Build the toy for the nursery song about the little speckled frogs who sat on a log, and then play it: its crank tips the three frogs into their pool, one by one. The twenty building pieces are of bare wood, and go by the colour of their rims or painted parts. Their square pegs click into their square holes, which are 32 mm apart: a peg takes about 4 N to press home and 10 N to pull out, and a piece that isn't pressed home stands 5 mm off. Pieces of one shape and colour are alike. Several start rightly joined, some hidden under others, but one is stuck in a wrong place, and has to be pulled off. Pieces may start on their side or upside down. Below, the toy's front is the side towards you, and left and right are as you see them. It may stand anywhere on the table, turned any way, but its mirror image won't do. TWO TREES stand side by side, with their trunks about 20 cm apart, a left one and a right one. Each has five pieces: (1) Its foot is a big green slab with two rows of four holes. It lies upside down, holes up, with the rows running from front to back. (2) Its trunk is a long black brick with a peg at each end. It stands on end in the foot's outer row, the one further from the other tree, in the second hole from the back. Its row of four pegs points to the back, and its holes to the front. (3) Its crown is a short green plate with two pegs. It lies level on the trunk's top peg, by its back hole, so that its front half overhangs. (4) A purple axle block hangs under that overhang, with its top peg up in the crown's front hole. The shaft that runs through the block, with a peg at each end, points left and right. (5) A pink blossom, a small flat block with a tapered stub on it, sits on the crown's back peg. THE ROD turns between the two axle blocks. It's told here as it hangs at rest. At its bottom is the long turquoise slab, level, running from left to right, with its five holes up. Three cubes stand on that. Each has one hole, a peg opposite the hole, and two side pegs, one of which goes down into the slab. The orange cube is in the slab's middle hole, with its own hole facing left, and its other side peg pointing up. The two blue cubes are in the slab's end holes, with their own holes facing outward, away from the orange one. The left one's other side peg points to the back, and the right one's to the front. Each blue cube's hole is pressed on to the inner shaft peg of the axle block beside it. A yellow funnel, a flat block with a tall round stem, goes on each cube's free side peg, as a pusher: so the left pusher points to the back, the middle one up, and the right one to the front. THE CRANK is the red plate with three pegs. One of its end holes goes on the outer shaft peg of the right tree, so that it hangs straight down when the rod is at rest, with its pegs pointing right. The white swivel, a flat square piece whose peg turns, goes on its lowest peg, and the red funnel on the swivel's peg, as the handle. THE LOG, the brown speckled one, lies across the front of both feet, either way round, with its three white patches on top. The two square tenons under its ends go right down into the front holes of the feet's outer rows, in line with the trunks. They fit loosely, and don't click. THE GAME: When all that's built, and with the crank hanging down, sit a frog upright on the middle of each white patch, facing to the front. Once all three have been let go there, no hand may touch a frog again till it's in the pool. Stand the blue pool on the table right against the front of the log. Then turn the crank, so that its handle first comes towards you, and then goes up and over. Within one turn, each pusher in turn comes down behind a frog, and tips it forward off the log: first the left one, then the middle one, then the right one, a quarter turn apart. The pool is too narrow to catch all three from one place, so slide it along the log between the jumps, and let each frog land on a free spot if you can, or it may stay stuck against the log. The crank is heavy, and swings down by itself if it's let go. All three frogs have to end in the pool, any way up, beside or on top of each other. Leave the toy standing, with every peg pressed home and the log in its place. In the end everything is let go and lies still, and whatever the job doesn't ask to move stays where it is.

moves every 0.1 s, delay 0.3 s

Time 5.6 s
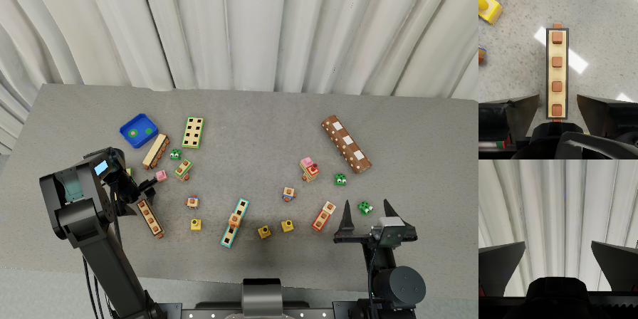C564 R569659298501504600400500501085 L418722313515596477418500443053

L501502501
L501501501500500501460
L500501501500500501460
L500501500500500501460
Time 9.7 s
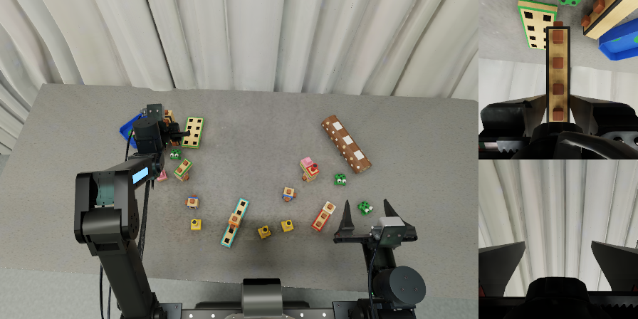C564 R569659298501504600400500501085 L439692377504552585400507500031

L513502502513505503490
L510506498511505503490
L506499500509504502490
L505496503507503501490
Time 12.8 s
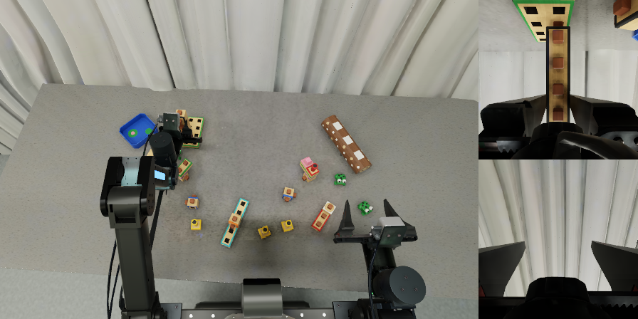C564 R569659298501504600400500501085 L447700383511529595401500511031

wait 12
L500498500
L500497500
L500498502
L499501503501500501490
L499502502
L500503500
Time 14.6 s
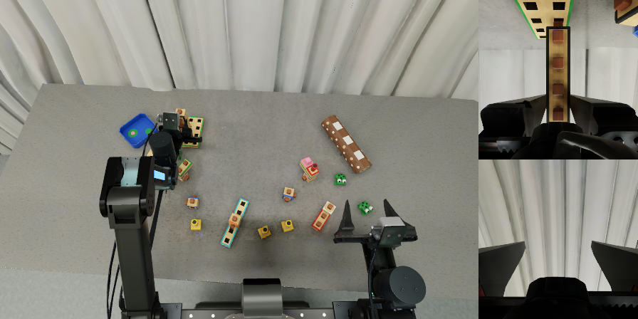C564 R569659298501504600400500501085 L447699383511528595401500512031

L500503500
L499503500
L499503500
L500503500
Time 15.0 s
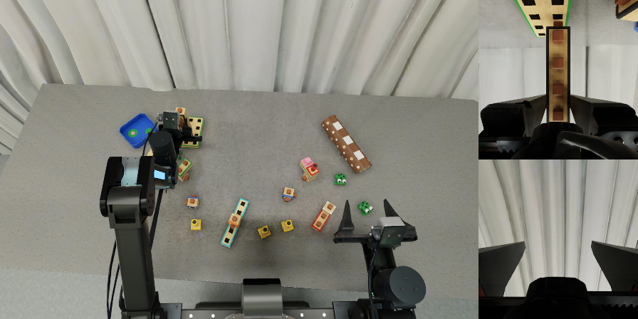C564 R569659298501504600400500501085 L447698384511527596401499512031

L500503500
L499503500
L499503500
L500502500
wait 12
L499503499
L499506498499501500490
L500508498
L499507498
L499509498498500499490
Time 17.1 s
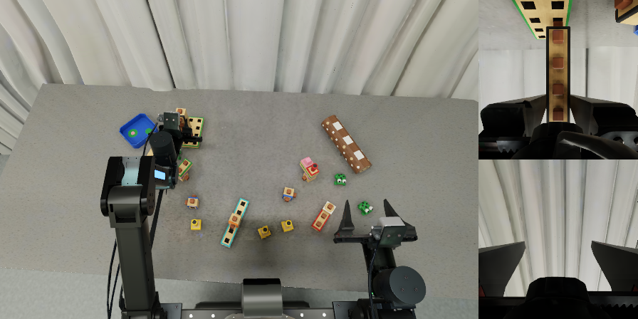C564 R569659298501504600400500501085 L447700384511528595401499512031

L499508498
L499510497
L499510497
L499512496496500499490
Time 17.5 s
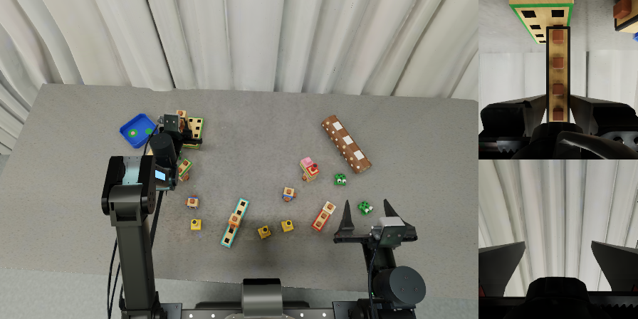C564 R569659298501504600400500501085 L447701384512528595401499513031

L499514495495500499490
L500516495494500499490
L500518494493500500490
L499520494493500500490
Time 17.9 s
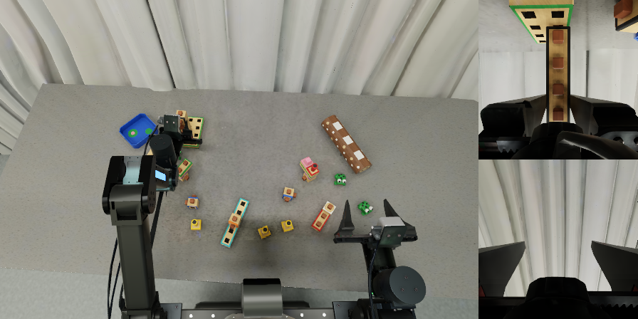C564 R569659298501504600400500501085 L447702384512526596401499513031

L499522494493500500490
L499521494494500500490
L499520493494499500490
L500521493493499499490
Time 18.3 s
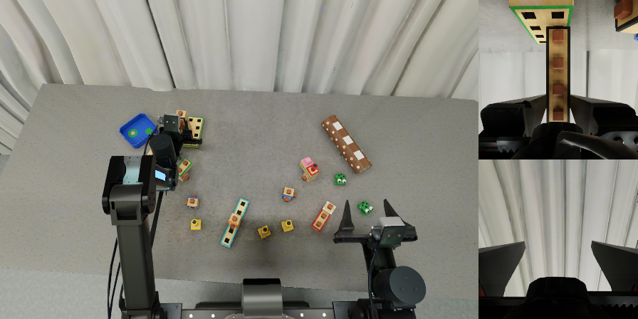C564 R569659298501504600400500501085 L447702384512527596401499513031

L500522492492500499490
L499523491492500500490
L499525491491500500490
L499526491491499500490
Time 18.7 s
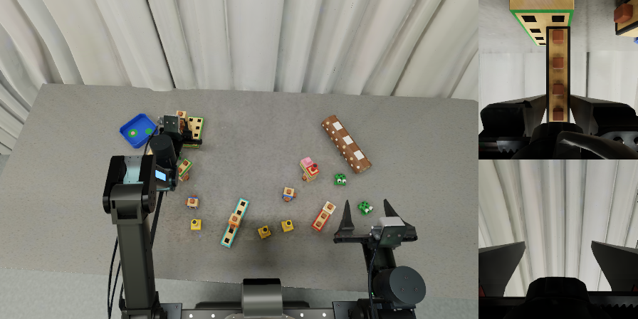C564 R569659298501504600400500501085 L447703384512527596401500513032

L500528490490499500490
L499529489489499500490
L498531489489499500490
L498533488488499500490
L499534487488499500490
L499536487487499500490
L498538486486499500490
L498539485485499500490
L499541484485499500490
L499542484484499500490
L498543484484499500490
L498545483483499500490
L500500500500500500490
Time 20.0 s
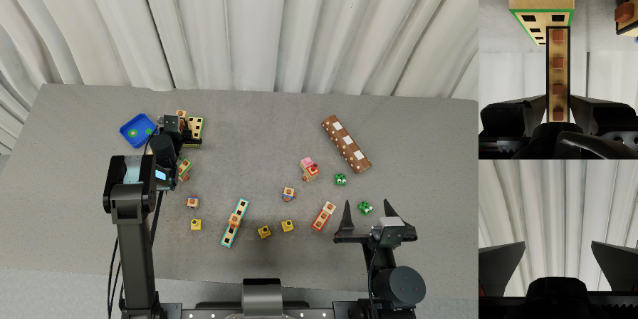C564 R569659298501504600400500501085 L447703384513526596401500513032

hold
L500505498
L500507498
R499502503498500500469 L500500498
R498504505497499499469 L500493498
R497506510494499498481 L502482497498504500490
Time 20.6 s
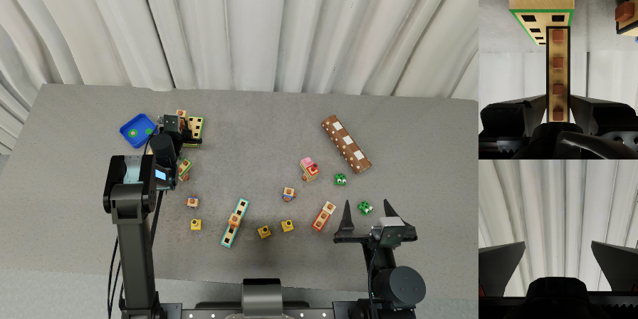C564 R569659298501504600400500501085 L447703385513526596401500513032

R496506514491499497500 L504470497499508500490
R496507518488498496500 L513463494501514500490
R496509520487498496500 L519464490501516500490
R496506514491498497500 L517478491501513499490
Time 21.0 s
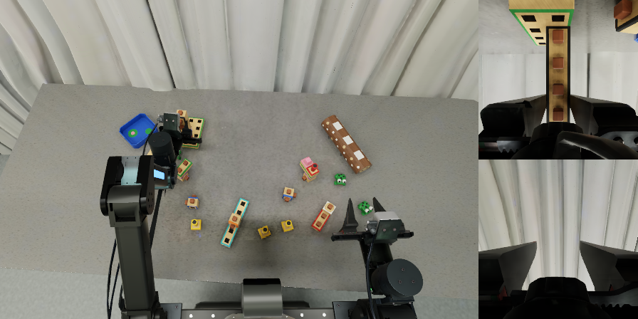C564 R568662301499512599400501499054 L448700384515530594401500516032

R496506513490498497500 L523487487500514499490
R496508516486498496500 L530491482500516500490
R496509514487498496500 L527490485501514500490
R496512513486498496500 L529489485502516500490
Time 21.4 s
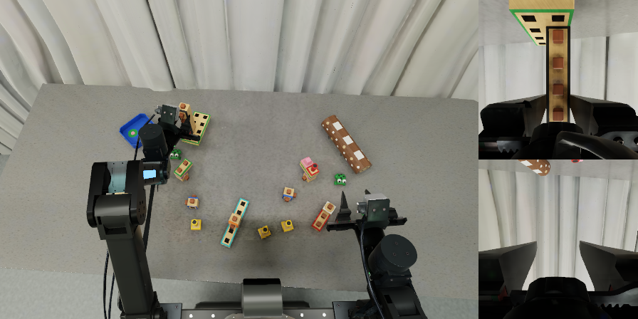C564 R566665306497528596400505496054 L453690381530529591405501531032

R496514516483497495500 L531491482502518499490
R497511512487498496500 L524493486501515499490
R497512511486498496500 L526494485501516499490
R496514514483497496500 L531494481501519500490
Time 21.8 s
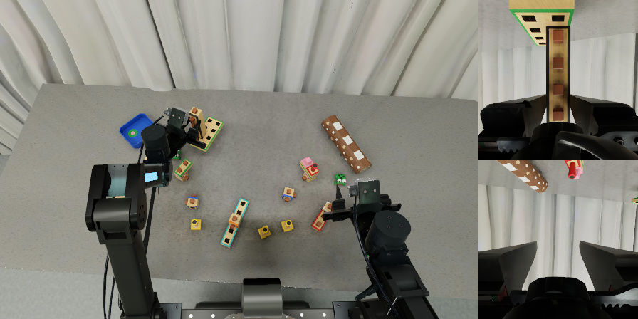C564 R564668312496544590401508491054 L463688375547529583412502548032

R497510510487498497500 L524493486502514500490
R496513508486497496500 L526494485502516499490
R496514512482497495500 L529494482501518499490
R496516516479496494500 L535495477501522499490
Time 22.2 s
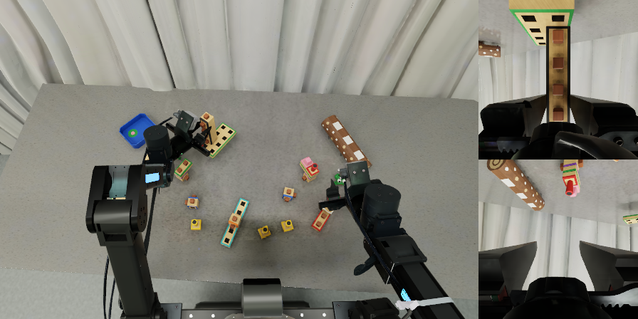C564 R562672317496560580402511486054 L472687369562529573424503564032

R496518514478496494500 L538497475501524499490
R495518513478496494500 L538497475501524499490
R495519512477496494500 L536499475500523499490
R498514505485498496500 L523500482500516499490
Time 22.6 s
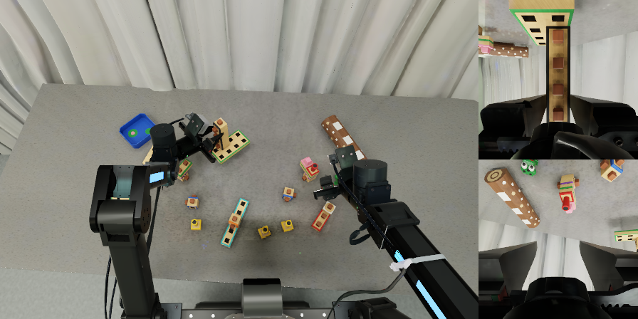C564 R561676323496576564403513479054 L483686363577528557440503580032

R499514504485498496500 L523500482500515499490
R497514509483497496500 L528501480500517499490
R497513507486497497500 L524500482500515499490
R498514504485497496500 L526504479499516499490
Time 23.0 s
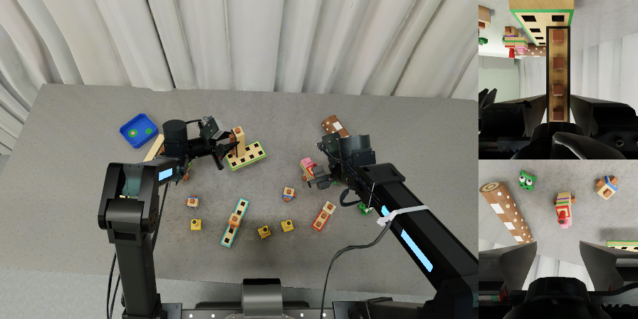C564 R559681327499589546405513473054 L494686356589527538460503592032

R497515508482497495500 L527508478499517499490
R498515506484498496500 L522507481499515499490
R498516504482497496500 L519514481499515498490
R497517509480497495500 L515521485500515498490
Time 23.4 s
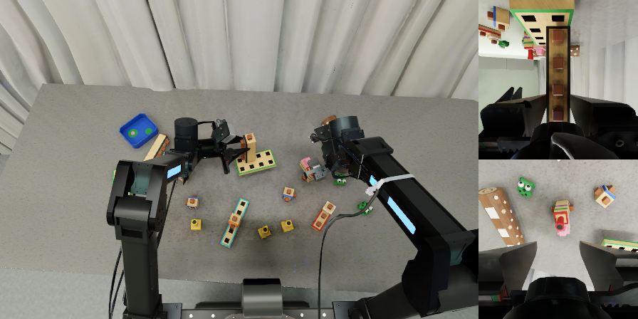C564 R557684332502595530406512467054 L503687351594527522477502597032

R496521510478496494500 L510525488499513499490
R497521506478496494500 L506522489498512498490
R498519504479497495500 L503517491499508497490
R499518503481497496500 L501516492499505497490
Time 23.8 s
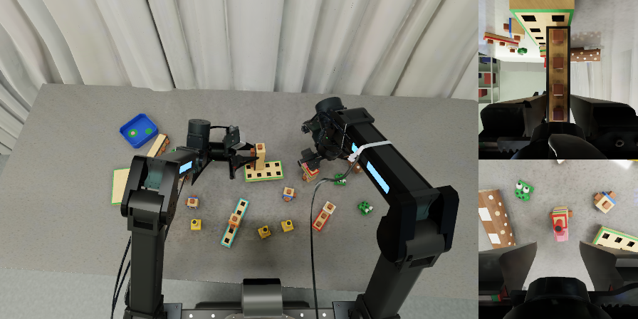C564 R555688338506599511408510462054 L510695347596527506493502600032

R499517501482497496500 L501510494499503498490
R499516500484497496500 L501504496499503498490
R499515498486498496500 L501504497
R500514496487498497500 L501503496
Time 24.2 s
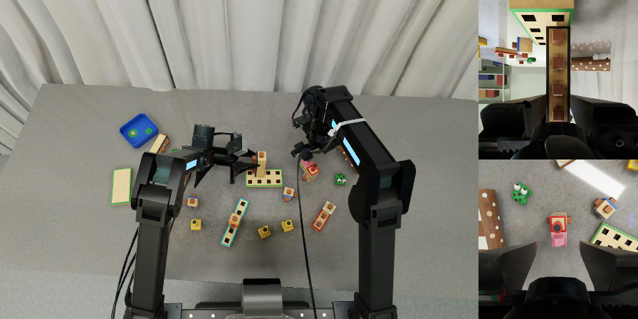C564 R554693344511599491410506457054 L511703345596527499501502600032

R501514493492498498500 L500503496
R502510493494499498500 L500503496
R501507495496499499500 L500503496
R501507495496499499500 L500503496
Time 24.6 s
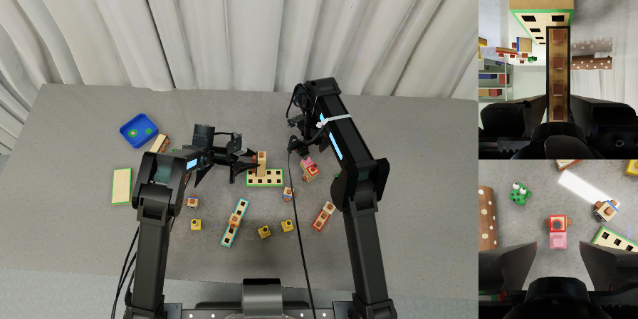C564 R553697345514597480411504455054 L511703345597526498502501600032

R501507495496499499500 L500503496
R501507494496500499500 L500503496
R501507494496500499500 L500503497
R501507494496500499500 L500503497
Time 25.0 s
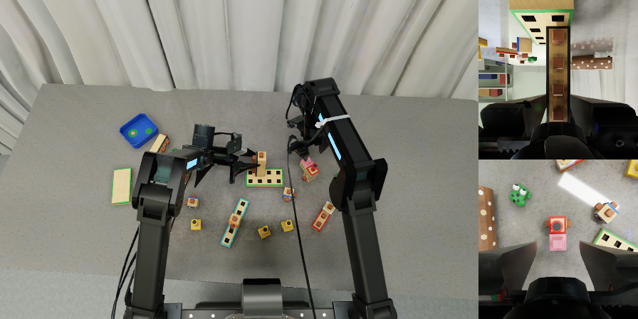C564 R553697345515597480411504454054 L511703345597526498502501600032

R501507494496499499500 L500502497
R501507495496499499500 L501503497
R501507494496500499500 L501502497
R501507494496500499500 L500502497
R502506495496500499500 L500503497
R502506495496500499500 L501503497
R501507494496500499500 L501502497
R501507494496500499500 L500502497
R501507494496499499500 L500503497
R501506495496499499500 L501503497
R501507495496500499500 L501502497
R502507494496500499500 L500502497
R502506494496500499500 L500503497
R502506495496500499500 L501503497
R502507495496500499500 L501503497
R502507495496500499500 L500502497
R502506494496500499500 L500502497
R502506494496500499500 L501503497
R502507495496500499500 L501502497
R502507495496500499500 L501502497
R501506494496500499500 L500503497
R502506495496500499500 L500503497
R502507495496500499500 L501502497
R502507495496500499500 L501502497
R502506494496500499500 L501503498
R502506494496500499500 L501503497
R501507495496500499500 L500502497
R502507495496500499500 L500502498
R502506495496500499500 L501503497
R502506495496500499500 L501503497
R501507494496500499500 L501502498
R502506495496500499500 L500502498
R502506495496500499500 L501503497
R502507495496500499500 L500503497498500500517
R502507494496500499500 L501503497498500500517
R502506495496500499500 L501502498498499500514
R502506495496500499500
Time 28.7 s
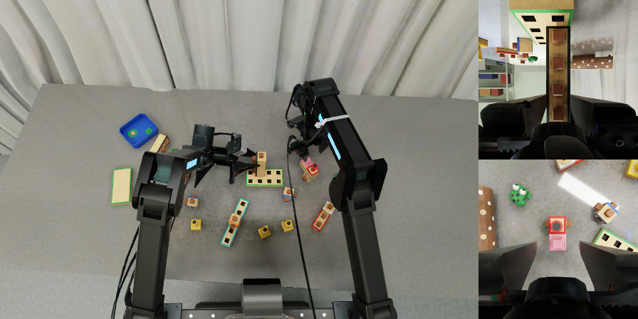C564 R553697345515597480411504454054 L511703345597525497503501600032

R502507495496500499500 L500497502
R502507494496500499500 L499497502
R501506495496500499500 L500497502
R503510493496499500500 L500497502
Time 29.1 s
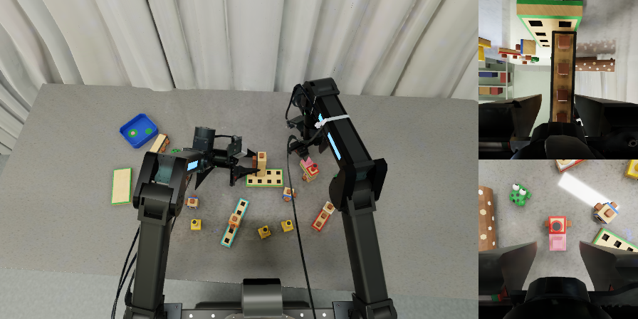C564 R553697345515597480411504454054 L511704344597525497503503600047

R504514492495499500500 L500497502
R505518493496499500500 L500497502
R506519493497500501500 L500497502
R506522492497500501500 L500497502
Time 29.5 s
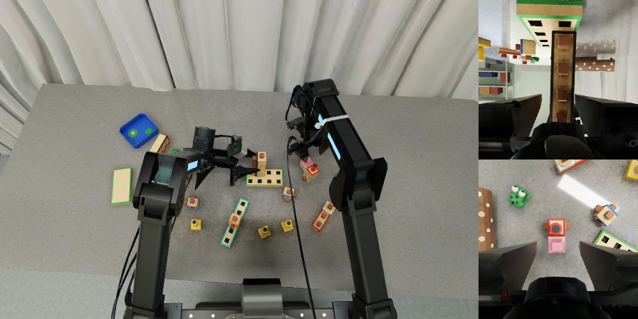C564 R553699344515596478412503453054 L511704344597525497502503600047

R506523493 L499497502
R504523493497499501500 L499498501
R503521494 L500498501
R503517494
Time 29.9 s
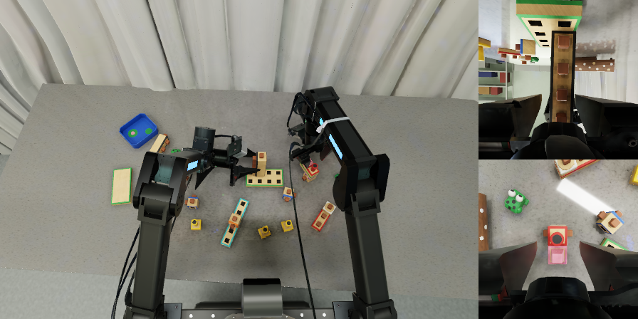C564 R555705342515596476412502453054 L511704344597525497502503600047

R503515494 L500498501
R502513495 L500498501
R502512495 L500498501
R502511495
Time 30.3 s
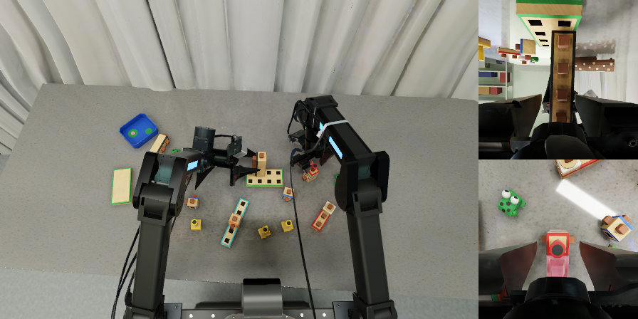C564 R556711341515596475412501452054 L511704344597525497502503600047

R502511495
R502511494
R501511494
R501507495
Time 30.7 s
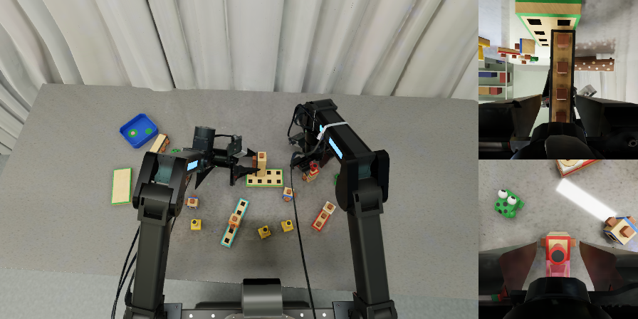C564 R557714340515596475412501452054 L511704344597525497502503600047

R501505496
R501504496498500501460
R501504496498500501460
R501504496497501501460
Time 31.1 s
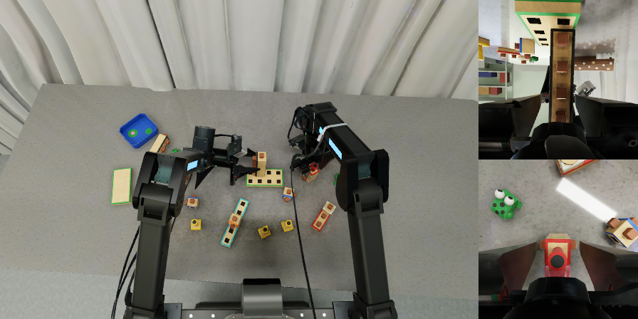C564 R557716340515596476412501452054 L511704344597525497502503600047

R501504495497501501470
R501504495497500501470
R501505494497500500470
R501505494497500500490
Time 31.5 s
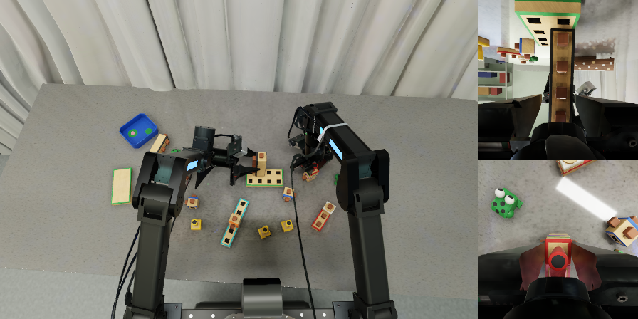C564 R557716340514596476412501452031 L511704344597525497502503600047

R501504494497500500490
R501504495
R501504495
R501504495
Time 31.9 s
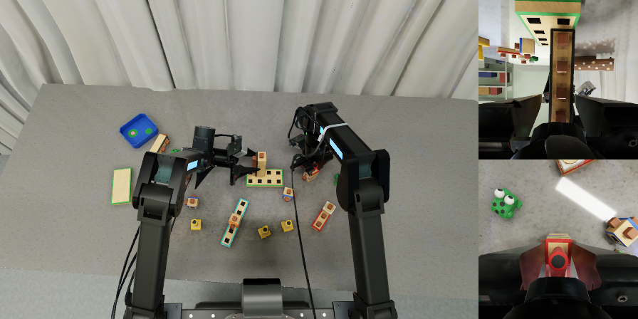C564 R557716340514596476412501452031 L511704344597525497502503600047

R501504495
R501504495
R501503495
R501503496
R501503496
R501503496
R501503496
R501503496
R501503497
R501503497
R501503496
R500503496
R501503497
R501503497
R501503496
R500503496
R501503497
R501503497
R501503496
R501503496
R500503497498501500514
R501503497498501500510
R501503496498501500508
R500503497
R500504497
R500503497
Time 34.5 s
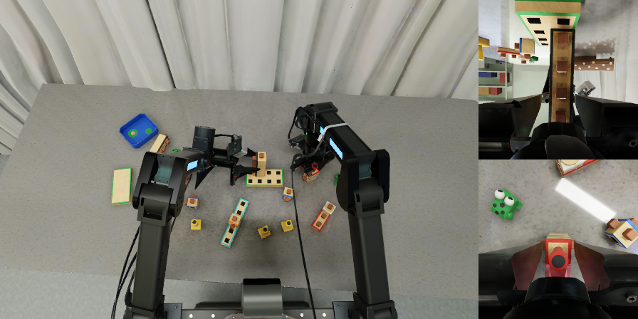C564 R557716339514596475412501452040 L511704344597525497502503600047

R500503498499500501500
R499502499
R499501500
R499500500
R499501498
R499503497
R499503497499500501460
R499503497499500501460
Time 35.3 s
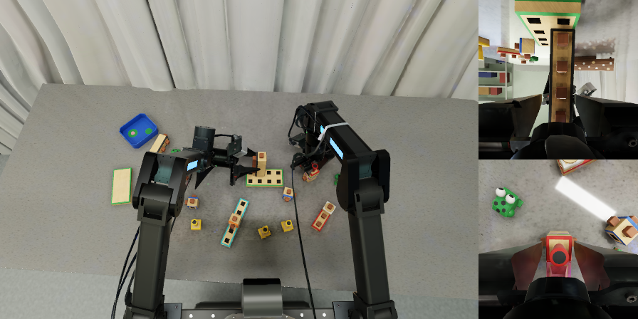C564 R557715340514596476412501452040 L511704344597525497502503600047

R500503497499500501470
R500503497499501501470
R499503497499501501470
R499503498
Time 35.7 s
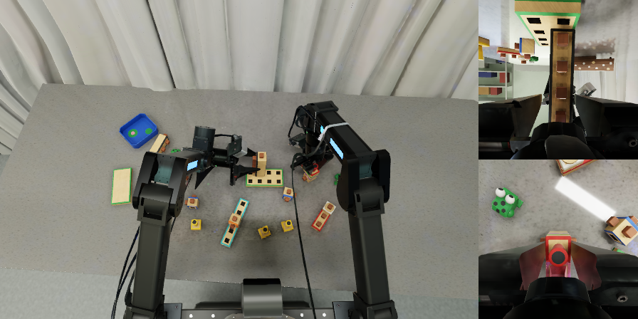C564 R557715340514596476412500452031 L511704344597525497502503600047

R499503498
R499503497
R499503497
R499503498
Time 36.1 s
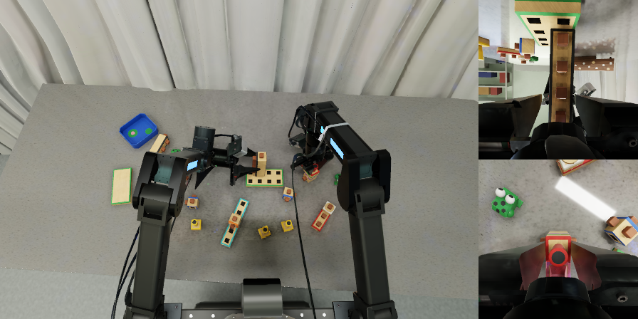C564 R557715340513596476412500452031 L511704344597525497502503600047

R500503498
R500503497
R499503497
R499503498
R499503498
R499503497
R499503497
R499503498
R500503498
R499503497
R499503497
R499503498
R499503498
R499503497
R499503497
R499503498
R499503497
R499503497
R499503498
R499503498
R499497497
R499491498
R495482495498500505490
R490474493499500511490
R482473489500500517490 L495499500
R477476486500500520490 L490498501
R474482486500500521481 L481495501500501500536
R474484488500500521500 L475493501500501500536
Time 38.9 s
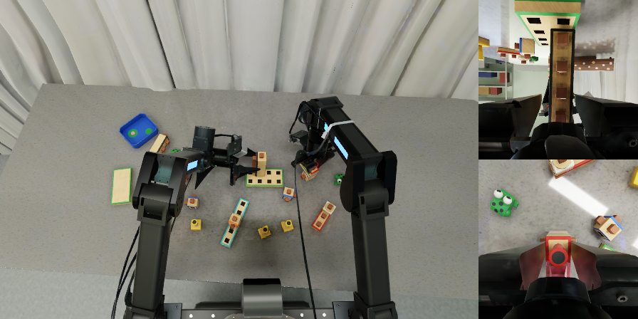C564 R554708339505597476412493452025 L511704344597525497502503600047

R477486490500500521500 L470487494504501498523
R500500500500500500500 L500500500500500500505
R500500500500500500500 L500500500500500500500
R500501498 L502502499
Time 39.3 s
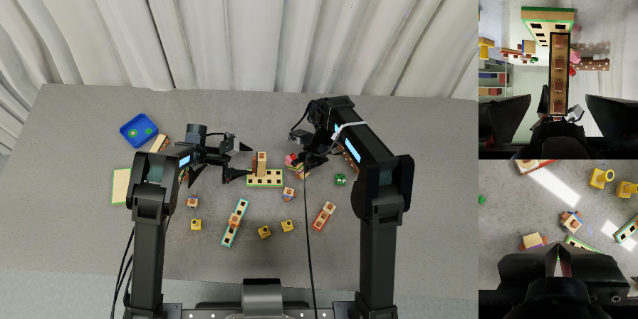C564 R546700334481595476417471453000 L504702345596526498502503600079

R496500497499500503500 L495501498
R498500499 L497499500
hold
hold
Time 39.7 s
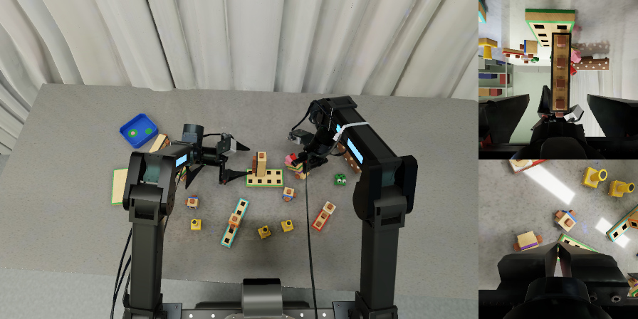C564 R545700333479595476417470453000 L503702345596526498501503600082

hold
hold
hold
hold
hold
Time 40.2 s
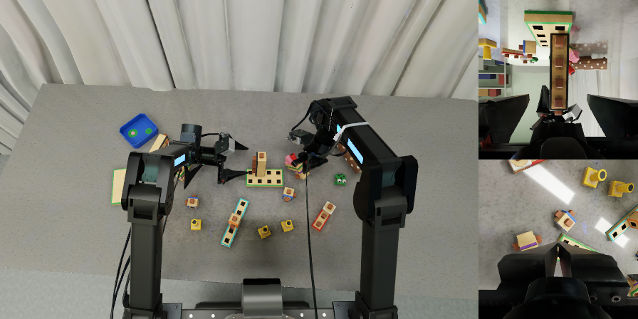C564 R545700333479595476417469453000 L502701345596526499501502600082

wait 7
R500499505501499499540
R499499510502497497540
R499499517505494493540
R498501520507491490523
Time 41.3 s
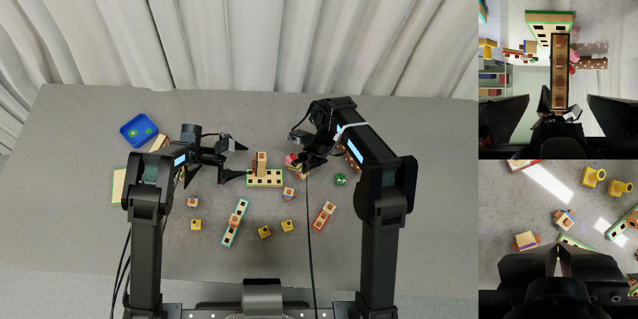C564 R545700333478595477418469452005 L502701345596526499501502600082

R499502523508489488510
R500504521508490488500
R502505516506492490500
R501506513505493492500
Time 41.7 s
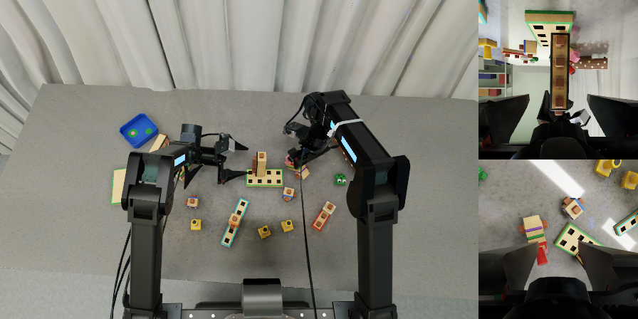C564 R544699341486598484420479444051 L502701345597526498501502600082

R501507511504495493500
R501508509504495494500
R501508509503496495500
R501506507502497496500
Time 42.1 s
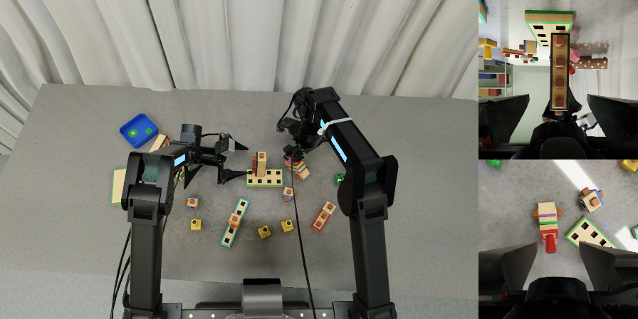C564 R543700346497600491425492435053 L502701345597526498501502600082

R501507504502498497500
R500508502502498498500
R500509502502499498500
R500503503
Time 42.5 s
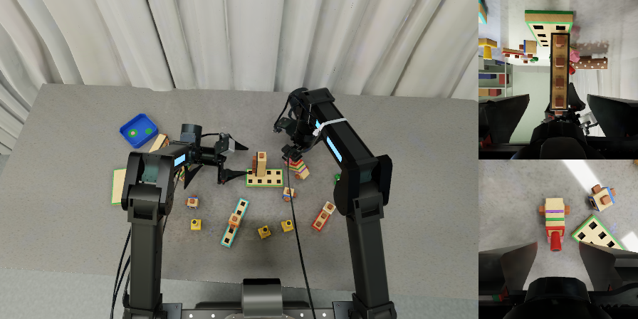C564 R544702349502600494427497432053 L502701345597526498501502600082

R500500503
R501499502
R501499502
R501499502
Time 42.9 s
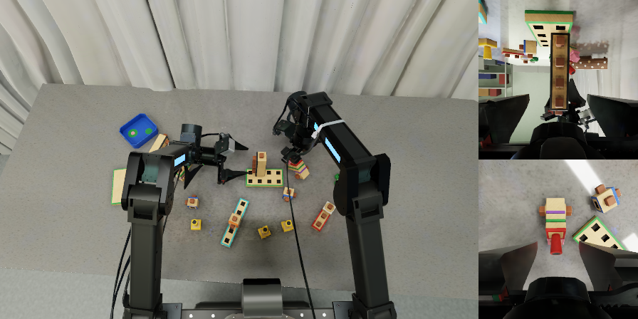C564 R544705349503600495428498431053 L502701345597526498501502600082

hold
hold
hold
R501499502
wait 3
R499503500
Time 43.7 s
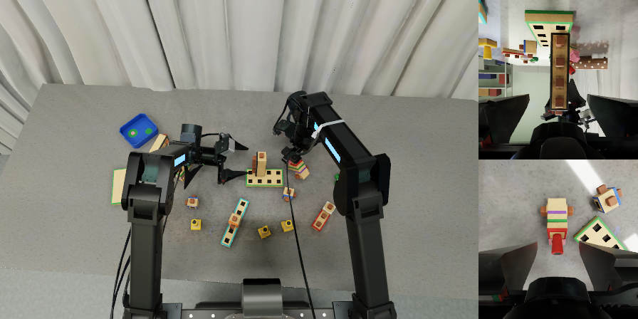C564 R544705349503600495428499431053 L502701345597526498501502600082

R499506500
R500511500500500499500
R500515500
R500518499
R500519498
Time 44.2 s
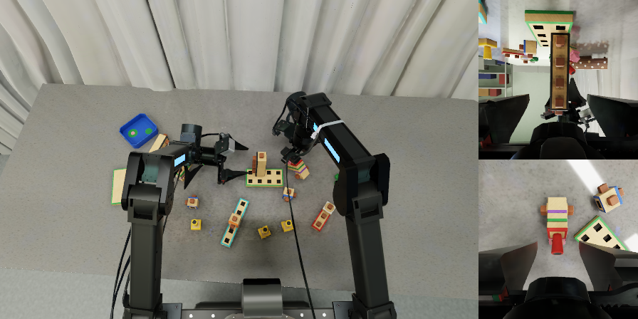C564 R544706350504600496428500430053 L502701345597526498501502600082

R500514498
R501512499
R501512499
R501513498
